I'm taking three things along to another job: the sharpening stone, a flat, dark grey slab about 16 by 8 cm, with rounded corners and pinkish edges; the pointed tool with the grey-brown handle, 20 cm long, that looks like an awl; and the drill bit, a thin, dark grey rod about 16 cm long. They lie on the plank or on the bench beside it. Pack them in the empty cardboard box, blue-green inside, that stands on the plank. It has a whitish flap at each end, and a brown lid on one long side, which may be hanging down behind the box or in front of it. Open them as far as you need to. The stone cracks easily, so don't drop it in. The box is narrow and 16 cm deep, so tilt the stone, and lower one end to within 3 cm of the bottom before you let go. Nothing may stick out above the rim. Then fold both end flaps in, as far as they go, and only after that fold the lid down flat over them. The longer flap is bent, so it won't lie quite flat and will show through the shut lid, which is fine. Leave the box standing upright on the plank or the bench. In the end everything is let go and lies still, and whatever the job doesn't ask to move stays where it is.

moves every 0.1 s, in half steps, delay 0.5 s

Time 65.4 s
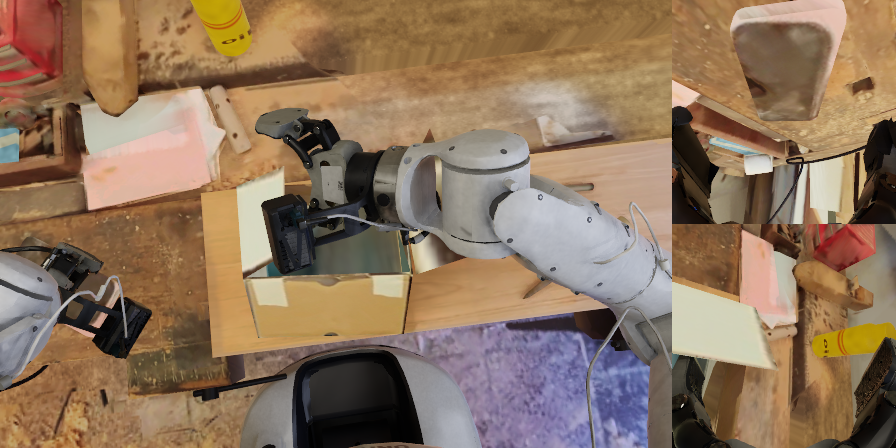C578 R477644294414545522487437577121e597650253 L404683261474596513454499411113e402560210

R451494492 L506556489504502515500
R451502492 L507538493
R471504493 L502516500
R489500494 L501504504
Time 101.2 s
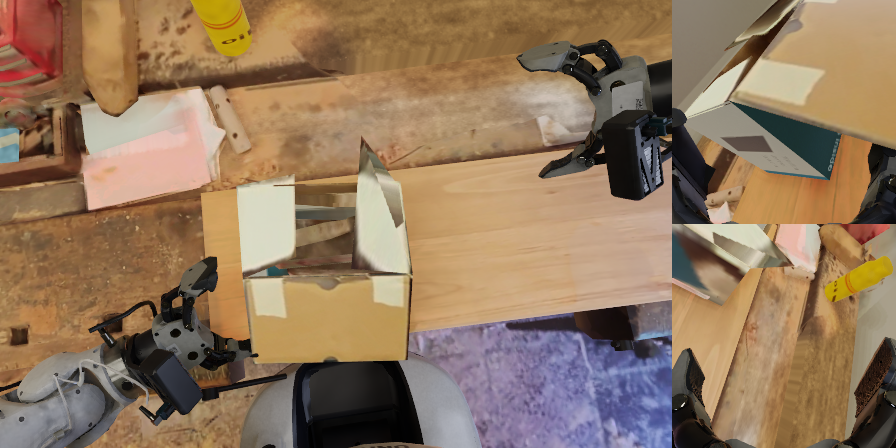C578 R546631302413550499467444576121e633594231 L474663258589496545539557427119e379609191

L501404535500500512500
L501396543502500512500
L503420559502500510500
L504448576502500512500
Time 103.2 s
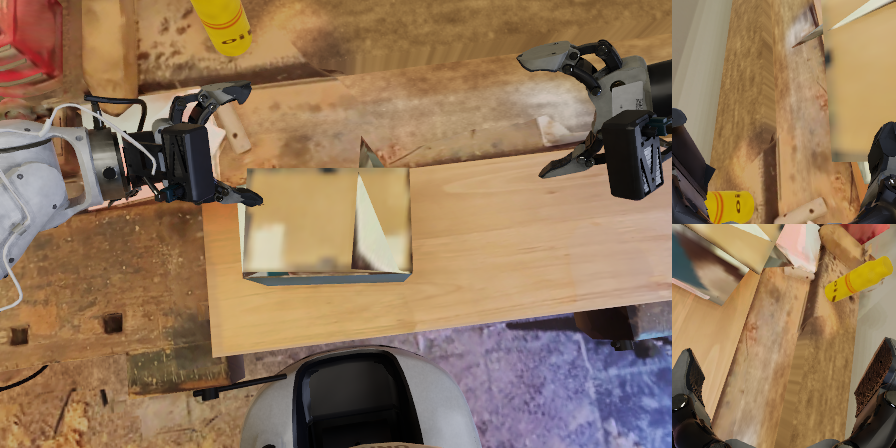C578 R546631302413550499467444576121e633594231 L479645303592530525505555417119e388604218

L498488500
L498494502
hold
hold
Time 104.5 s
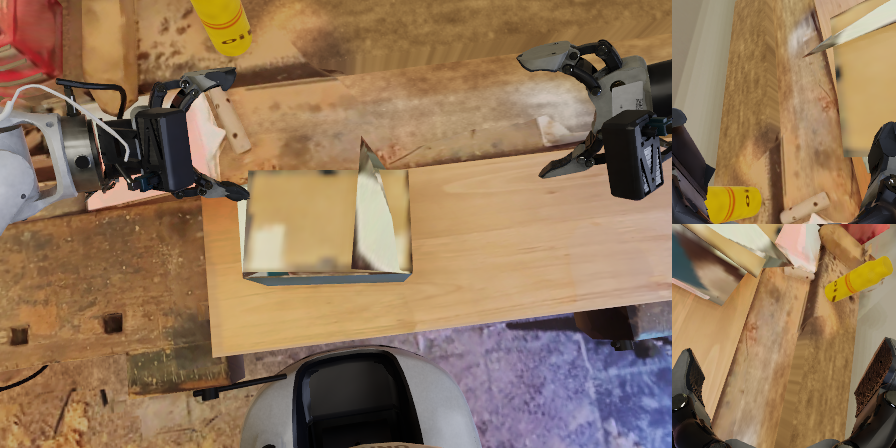C578 R546631302413550499467444576121e633594231 L474632302592531525504554416119e386601215

L496498501
hold
hold
hold
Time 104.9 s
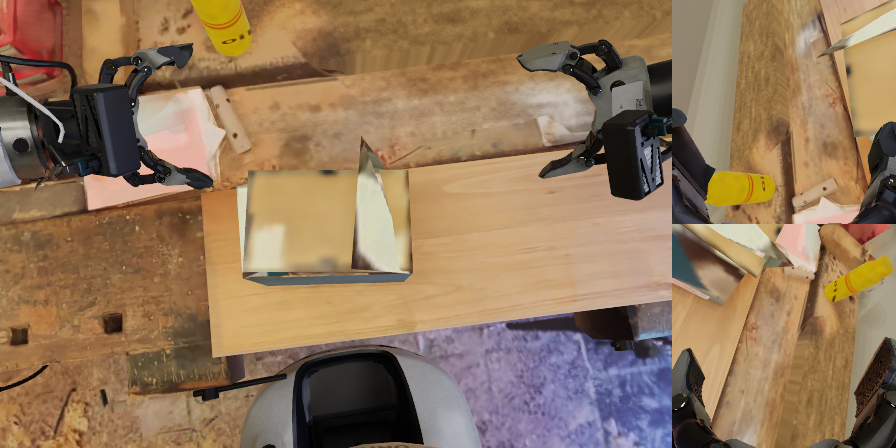C578 R546631302413550499467444576121e633594231 L468625303592530525505555416119e385599212

hold
hold
hold
hold
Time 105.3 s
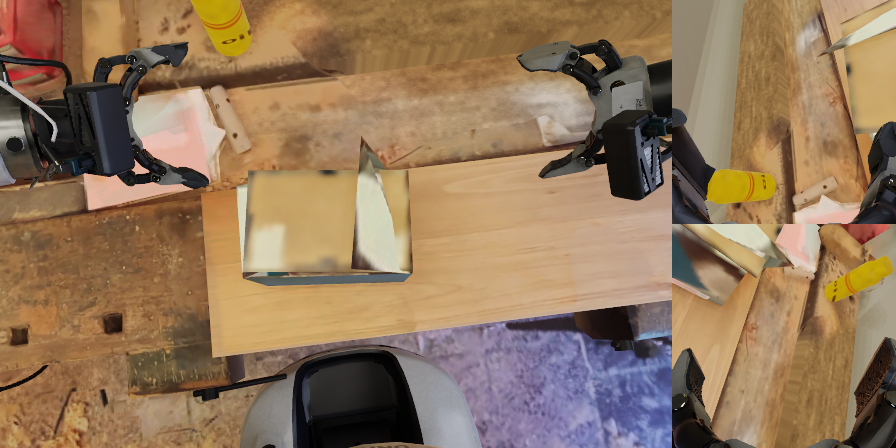C578 R546631302413550499467444576121e633594231 L468624303592530525505555416119e385598212

hold
hold
hold
hold
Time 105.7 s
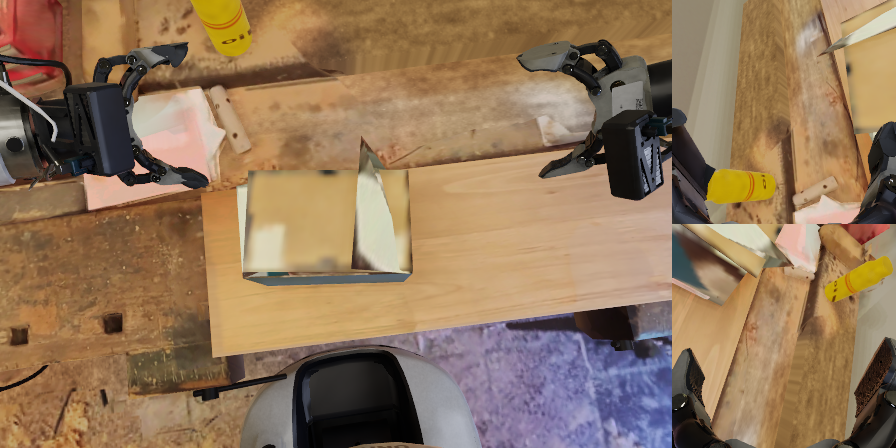C578 R546631302413550499467444576121e633594231 L468625303592531525505555416119e385598212

hold
hold
hold
hold
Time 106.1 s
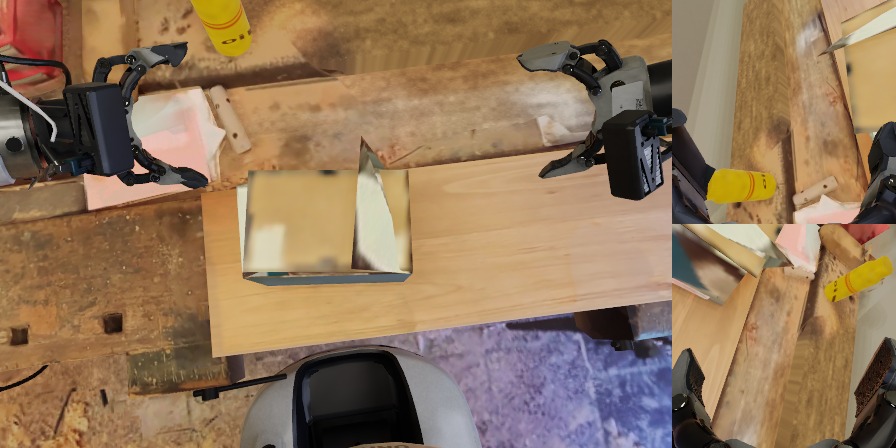C578 R546631302413550499467444576121e633594231 L468625303592530525505555417119e385598212

done
